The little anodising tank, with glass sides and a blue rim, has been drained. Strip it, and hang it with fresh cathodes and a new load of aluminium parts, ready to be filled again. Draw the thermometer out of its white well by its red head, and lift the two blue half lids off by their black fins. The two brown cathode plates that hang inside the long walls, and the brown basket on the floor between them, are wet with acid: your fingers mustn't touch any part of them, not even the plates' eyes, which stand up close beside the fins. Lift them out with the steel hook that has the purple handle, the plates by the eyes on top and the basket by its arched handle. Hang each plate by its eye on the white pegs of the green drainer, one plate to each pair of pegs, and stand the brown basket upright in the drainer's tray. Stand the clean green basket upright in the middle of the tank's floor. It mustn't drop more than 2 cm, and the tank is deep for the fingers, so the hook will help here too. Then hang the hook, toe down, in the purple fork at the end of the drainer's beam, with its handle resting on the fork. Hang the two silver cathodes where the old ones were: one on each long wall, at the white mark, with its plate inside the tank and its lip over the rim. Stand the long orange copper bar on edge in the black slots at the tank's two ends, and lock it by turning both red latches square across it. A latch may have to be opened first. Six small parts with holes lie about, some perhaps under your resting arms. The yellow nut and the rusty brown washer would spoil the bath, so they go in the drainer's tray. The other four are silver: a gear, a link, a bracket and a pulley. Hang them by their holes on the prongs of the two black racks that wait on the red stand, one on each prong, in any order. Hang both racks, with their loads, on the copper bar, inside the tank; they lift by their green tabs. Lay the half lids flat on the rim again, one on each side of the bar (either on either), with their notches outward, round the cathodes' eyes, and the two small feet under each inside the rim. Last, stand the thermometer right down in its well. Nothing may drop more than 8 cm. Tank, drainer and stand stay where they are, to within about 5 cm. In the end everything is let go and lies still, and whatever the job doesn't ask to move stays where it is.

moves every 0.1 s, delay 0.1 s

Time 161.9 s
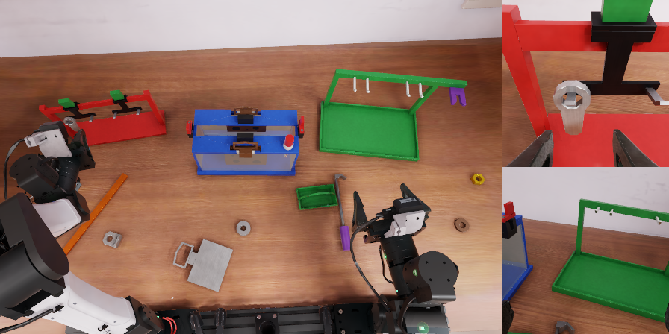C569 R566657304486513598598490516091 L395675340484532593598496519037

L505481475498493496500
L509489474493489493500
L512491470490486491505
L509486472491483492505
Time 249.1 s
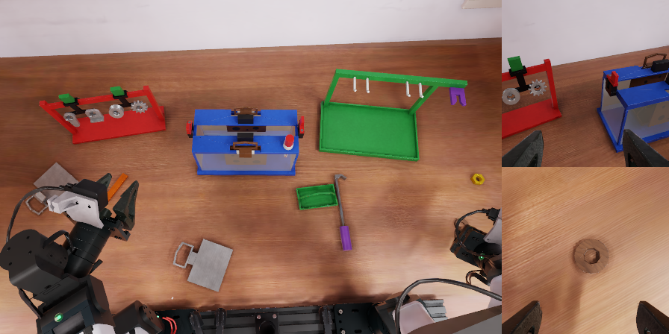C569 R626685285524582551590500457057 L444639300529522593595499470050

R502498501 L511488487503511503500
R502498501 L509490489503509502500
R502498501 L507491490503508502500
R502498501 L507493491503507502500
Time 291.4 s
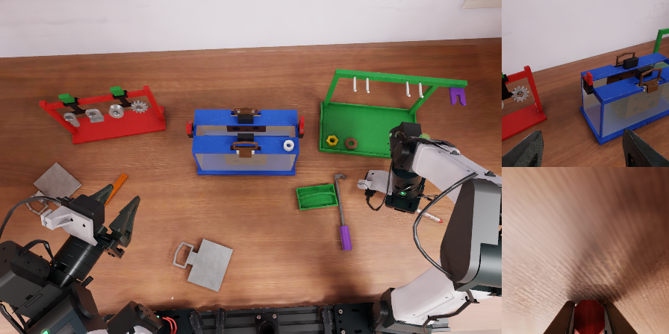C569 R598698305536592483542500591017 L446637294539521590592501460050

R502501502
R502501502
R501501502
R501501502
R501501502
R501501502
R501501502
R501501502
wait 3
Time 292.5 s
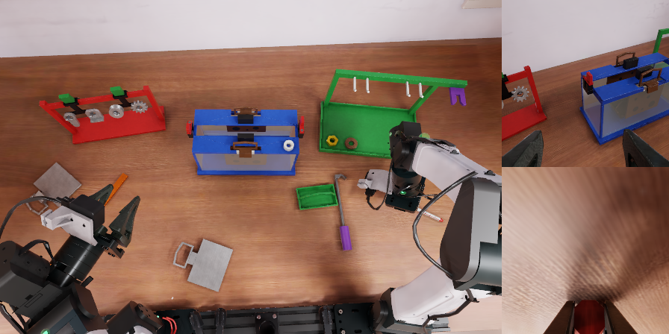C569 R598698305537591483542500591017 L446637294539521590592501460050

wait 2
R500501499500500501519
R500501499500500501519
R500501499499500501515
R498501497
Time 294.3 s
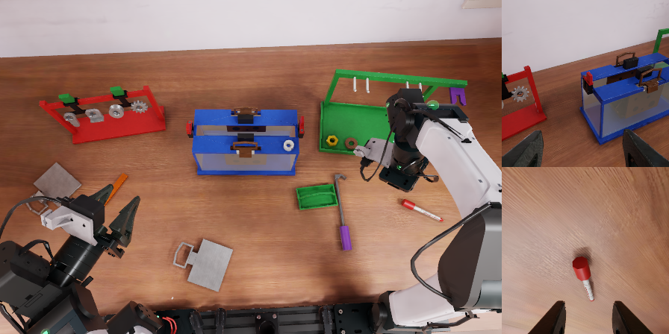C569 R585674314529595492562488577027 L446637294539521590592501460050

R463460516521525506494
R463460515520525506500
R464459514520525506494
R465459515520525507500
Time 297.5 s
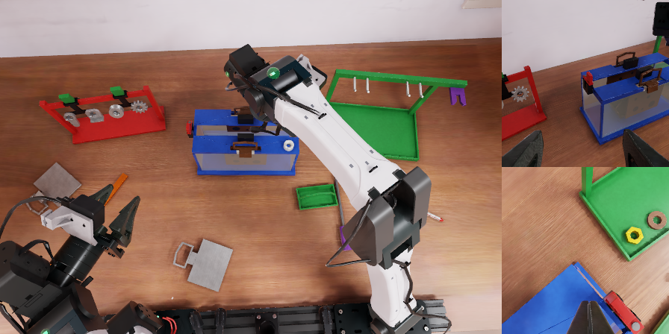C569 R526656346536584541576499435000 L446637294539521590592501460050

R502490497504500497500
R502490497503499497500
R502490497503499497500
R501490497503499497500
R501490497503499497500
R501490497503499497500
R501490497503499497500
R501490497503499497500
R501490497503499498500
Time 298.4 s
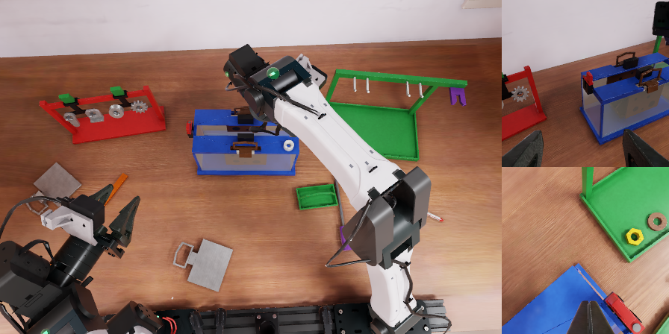C569 R526655346537583542576499435000 L446637294539521590592501460050

R502492497
R503493497
R502492498
R501490498
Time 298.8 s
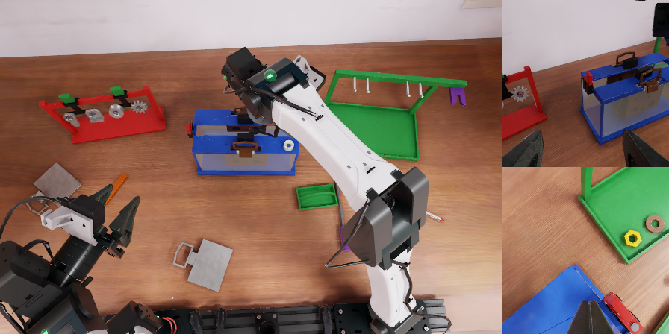C569 R526656346538582542576498435000 L446637294539521590592501460050

R501490498
R502499498
R503507497503498500500
R510507497502498501500
R517500497
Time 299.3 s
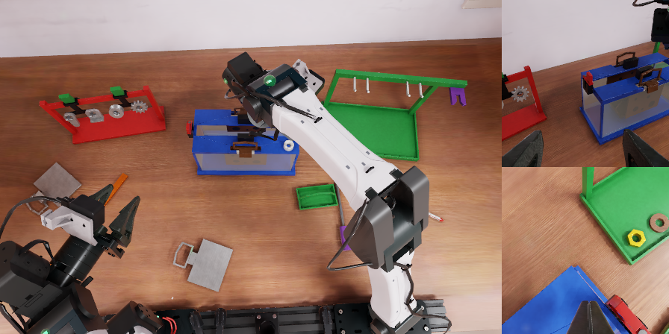C569 R526660346538582543576498436000 L446637294539521590592501460050

R520491498
R522488500
R523489498
R523492496
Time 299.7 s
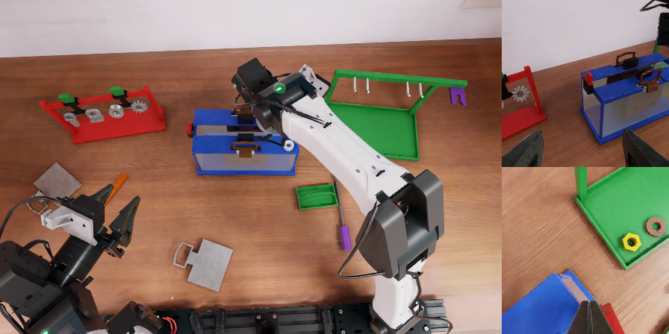C569 R531660345538581545577499436000 L446637294539521590592501460050

R519494492
R517495490
R514494491
R512494493
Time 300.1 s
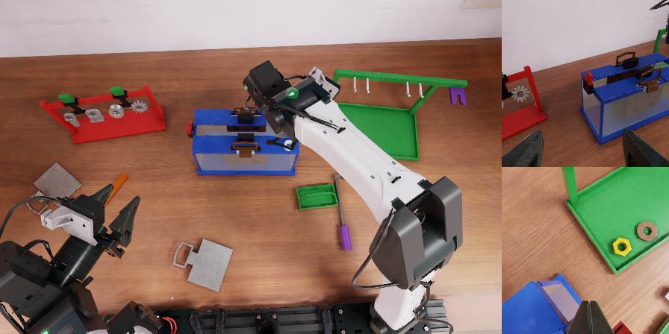C569 R534660343536581546578501437000 L446637294539521590592501460050

R511494499
R509493504
R508495509498501500500
R508496512
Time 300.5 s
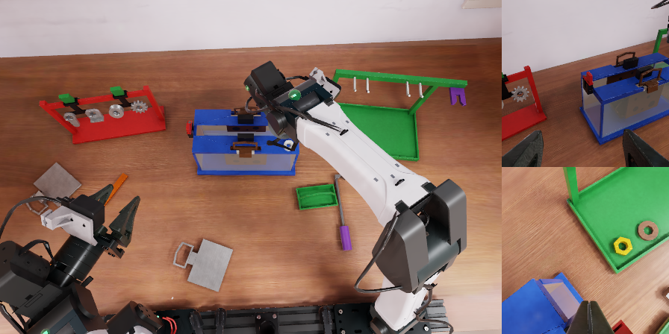C569 R534658344536581546578501437000 L446637294539521590592501460050

R507501513498501499500
R504506512497500499500
R502505509497500499500
R503500505499501500500
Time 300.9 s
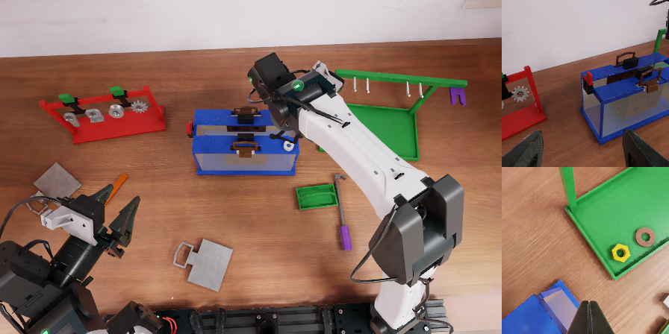C569 R535659346537582544577499437000 L446637294539521590592501460050

R504495501501502500500
R504495501
R504495502
R503496502
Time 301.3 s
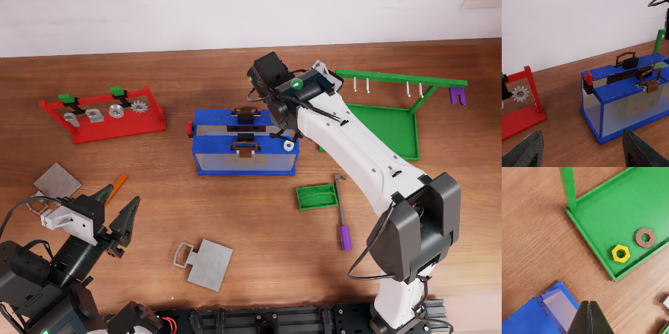C569 R535659346538582544577499437000 L446637294539521590592501460050

R503495502
R503496502
R503496502
R503496502
R503496502
R503496502
R503496502
R503496502
R503496502
R503496502
R502484502502501501500 L503497506497500501500
R501473503 L506494511495500503500
R501462501505498501500 L509495520489499505487
R501457498506495501500 L508497527486496508487
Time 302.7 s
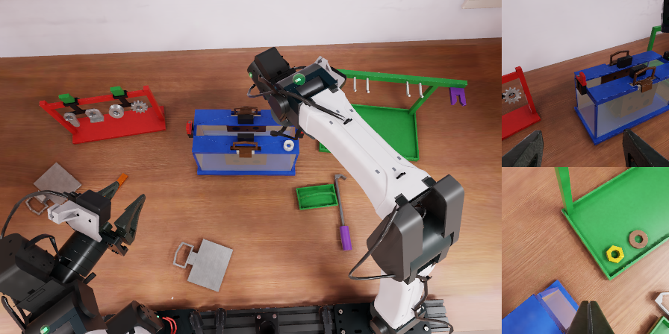C569 R536653346538581545577499436000 L451636297543526587590501455044

R502465495505494500500 L502500524488494507494
R506473488507489500500 L500503528485492509489
R512484481509485499500 L505504532482492510489
R513493479505487497500 L502500528487493509495
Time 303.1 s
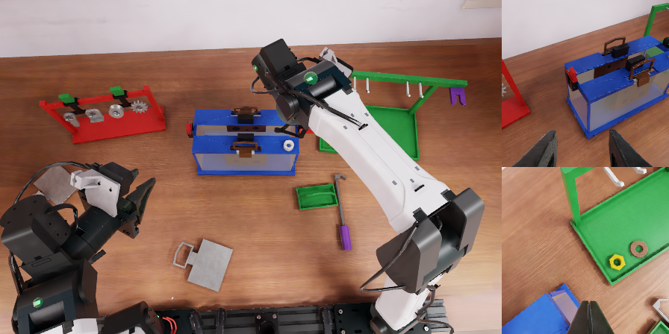C569 R537647344533578553581505442000 L457637305543544579588499453027

R515497477504485495500 L500502529487492511490
R515499478506482497500 L504503532484493512490
R513500479503485496500 L504497527489494510495
R513496478505483496500 L504501530488494510491
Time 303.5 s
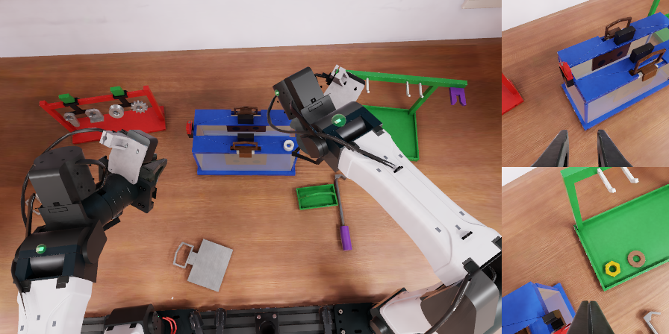C569 R542646337527572563589507454000 L461640314537561570589498454018

R513498479507480497500 L507501531485494511491
R512503480503483496500 L506496529490495509500
R511500479504482496500 L506500530489495509493
R509501478506479497500 L509500531485496510493
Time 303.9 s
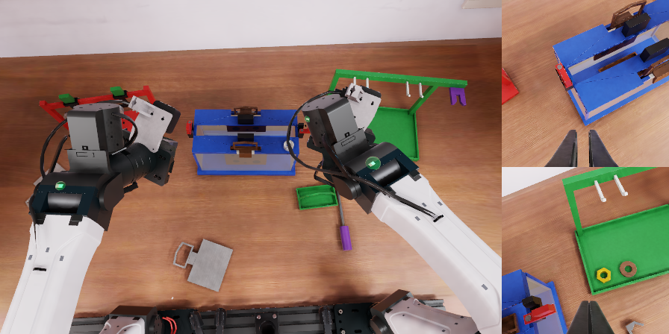C569 R546643333518565574594510468000 L464642321530576558590498456000

R508504480503482497500 L508499529490497508500
R507501480505480497500 L509501531489497509500
R506502479507478497500 L511501531486497511500
R504506481504481497500 L510499529491497508500
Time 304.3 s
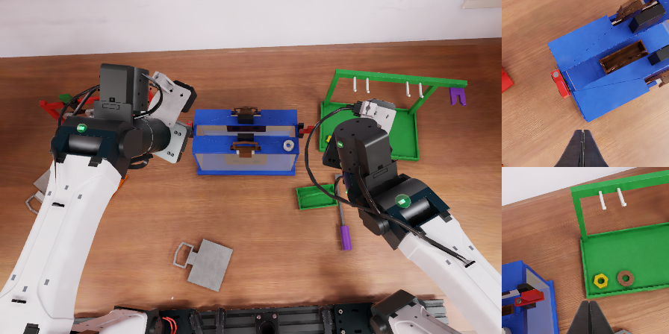C569 R551643326507557582598511483000 L469643330523588541589497455000

R502502480506479497500 L508511527492497508500
R502503479507477497500 L507516523490497508500
R506504472509474497500 L506526520492498507500
R504499472511471497500 L502537510493498505500
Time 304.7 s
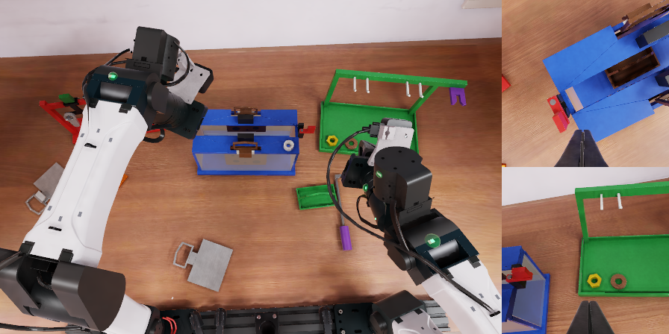C569 R557641320496549587599510498000 L473649337517594530590498456000

R500500471511469497500 L498520504498498503500
R496502470511467497500 L497507501500499502500
R493501470512465497500 L498502501
R490499469513464498500 L498503501
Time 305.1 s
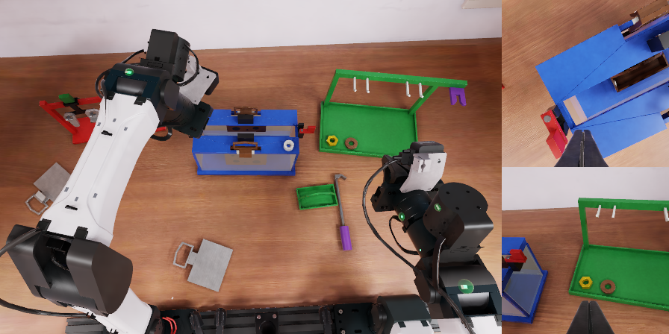C569 R566639312483537591599507516000 L473653338516594530590498456000

R481500476509468499500 L498503501
R477501477509468500500 L498503501
R481500478509470501500 L498503501
R486500479508475501500 L498503501
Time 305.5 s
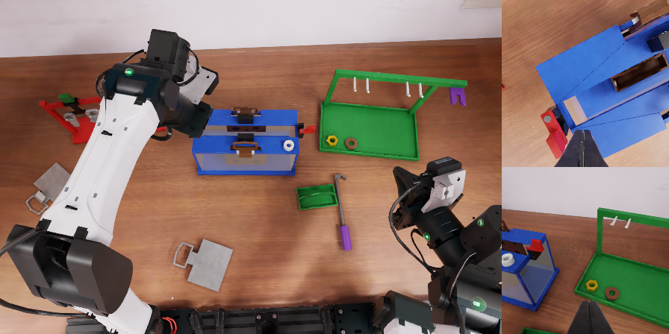C569 R568638306467530589594504534000 L473653338516594530590498456000

R483495483509477500500 L498503501
R483493487508481500500 L498503500
R486491490508484500500 L498503499
R489490491507487499500 L499502499
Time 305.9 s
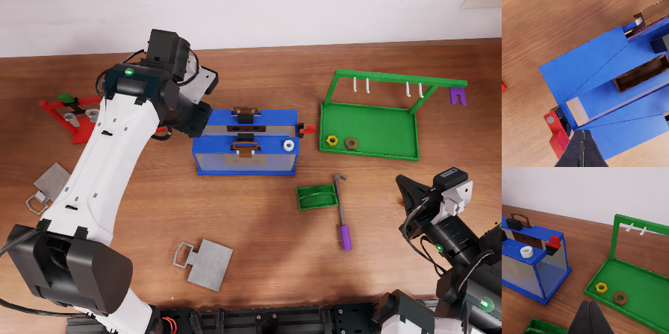C569 R567637302455525586589501546000 L473653338515594530590499457000

R492489492507489499500
R491491494505491500500
R491494495504492501500
R491496496503493501500
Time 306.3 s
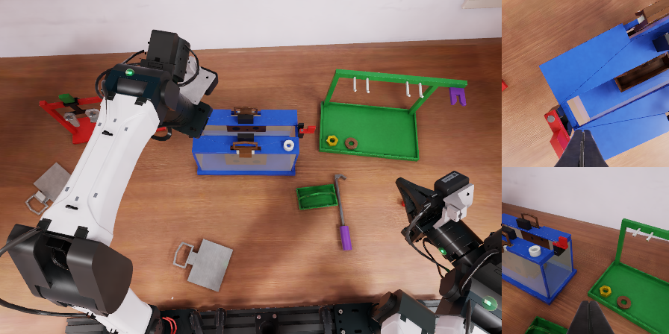C569 R567637301452523585587499550000 L473653338515594530590500457000

R492496496503494501500
R493496496502495501500
R493496496502495501500
R493496496503495501500
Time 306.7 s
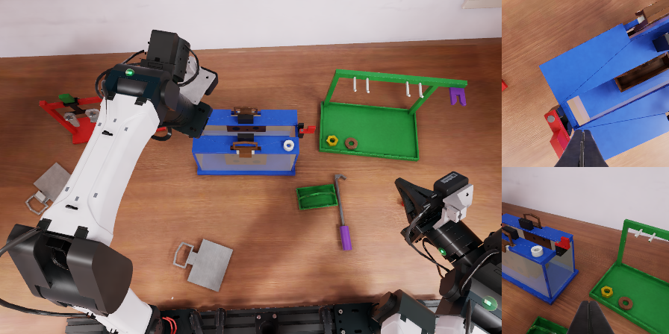C569 R567637301452524584587500550000 L473653338515594530590500457000

R493495497503495501500
R493495497503495501500
R493495497503495501500
R493495497503495501500
R493495497503495501500
R493495497503495501500
R494496497503495500500
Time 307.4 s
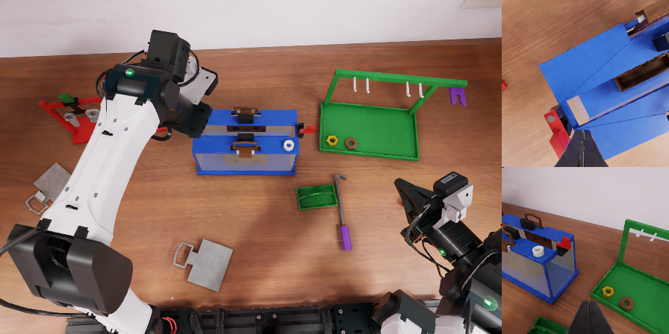C569 R566636301450523584586499551000 L473653338515594530590500457000

R495498497502496500500
R497499498
hold
hold
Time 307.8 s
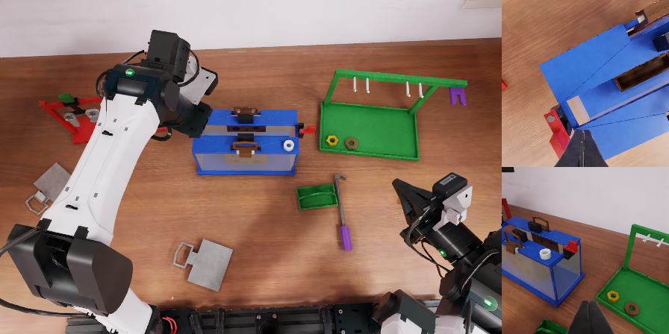C569 R565636300448521583584499554000 L473653338515594530590500457000

hold
hold
hold
hold
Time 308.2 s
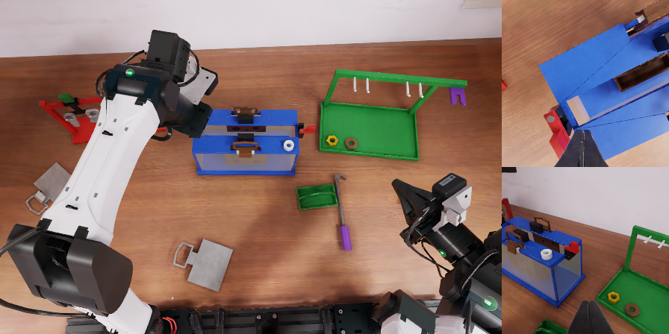C569 R565635300447521582584498554000 L473653338515594530590500457000

L501503499502501500500
L501507497503502500500
L497509496502501499500
L492505497503501499500
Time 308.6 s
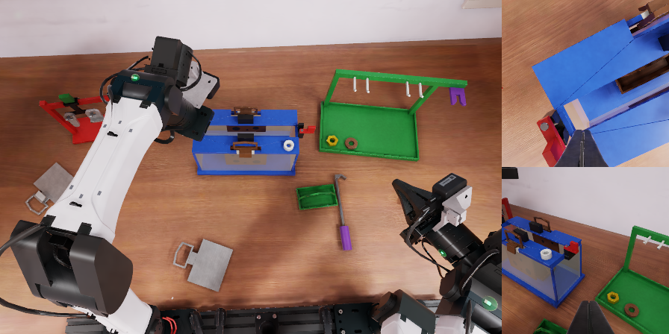C569 R565635300447521582584498554000 L473659337515595529590499456000

L487497498504500499500
L484493498503501499500
L479489499
L478489499502501498500
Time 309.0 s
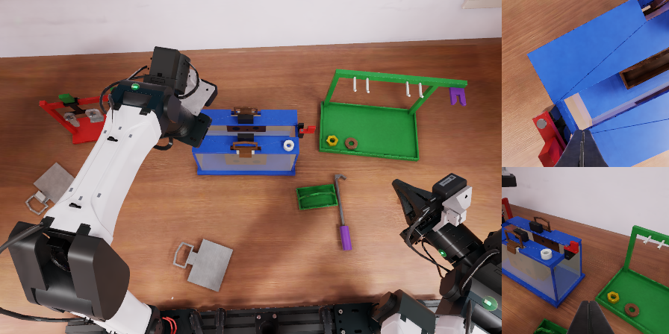C569 R565635300447521582584498554000 L470661337514594530590500457000

L481492506
L483496512
L486496515
L486496518
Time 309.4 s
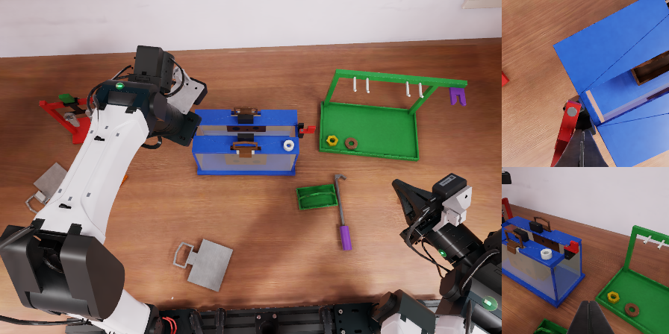C569 R565635300447521582584498554000 L466660338516594530590499456000

L487495516
L489494512
L491491504
L491489498
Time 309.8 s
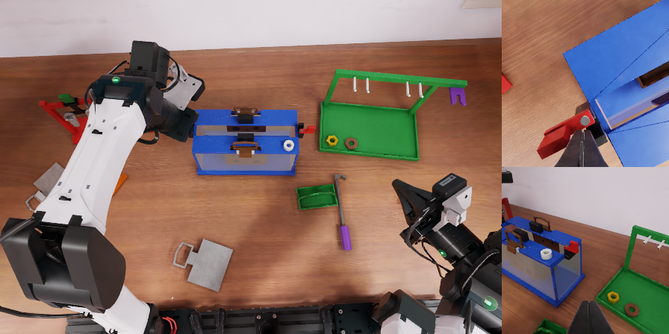C569 R565635300447521582584498554000 L465660339517594529589498455000

L491488497
L491487493
L492486490
L493486488502498501500
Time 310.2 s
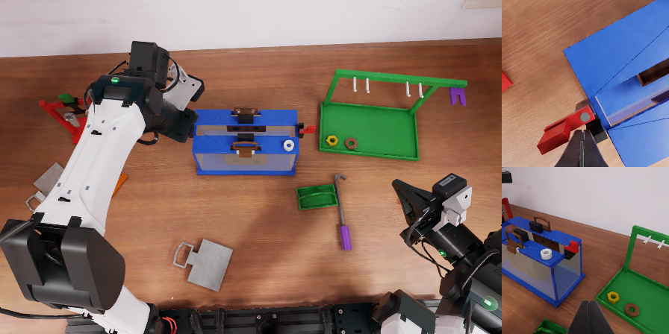C569 R565635300447521582584498554000 L465660338517594529589498455000

L494488490
L494493495
L494497499
L494499502500500501500
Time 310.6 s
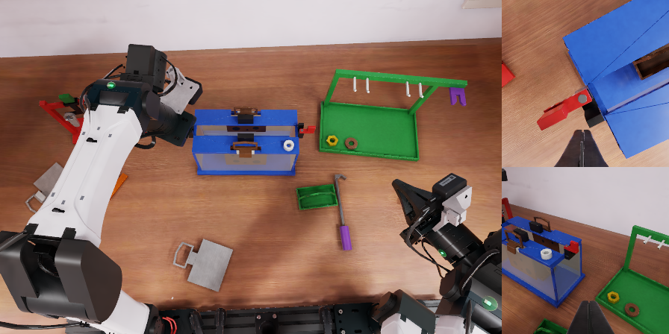C569 R565635300447521582584498554000 L464659336516594530590499455000

L495498503
L495497503
L495497503
L496497503
L496497503
L496497503
L496497503
L496497503
L496497503
L496497503
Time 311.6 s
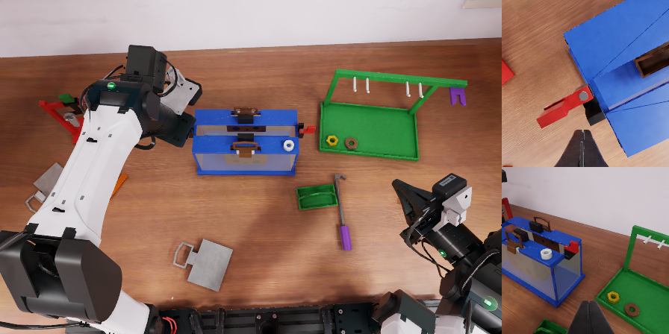C569 R565635300447521582584498554000 L464659336515594529590499456000

L497497503
L499498502
L500498502
L500498502
